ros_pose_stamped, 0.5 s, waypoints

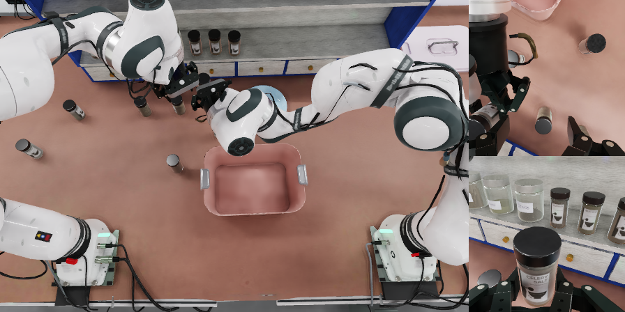R 485 127 175, 82 34 -46, 39 -92 0, 43. L 414 195 257, 0 0 -100, -51 86 0, 72. Camera -88 27 1045, 35 0 -94, -1 -100 -1
right_pose: {position: {x: 0.4852, y: 0.1269, z: 0.1755}, orientation: {x: -0.838, y: -0.168, z: -0.509, w: 0.102}}
right_gripper: {position: 0.0433}
left_pose: {position: {x: 0.4145, y: 0.1947, z: 0.2573}, orientation: {x: -0.263, y: 0.965, z: -0.001, w: 0.001}}
left_gripper: {position: 0.0719}

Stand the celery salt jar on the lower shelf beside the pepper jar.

right_pose: {position: {x: 0.5345, y: 0.0430, z: 0.1842}, orientation: {x: -0.843, y: -0.127, z: -0.517, w: 0.076}}
right_gripper: {position: 0.0036}
left_pose: {position: {x: 0.4126, y: 0.1720, z: 0.2329}, orientation: {x: -0.398, y: 0.918, z: -0.001, w: -0.001}}
left_gripper: {position: 0.0716}
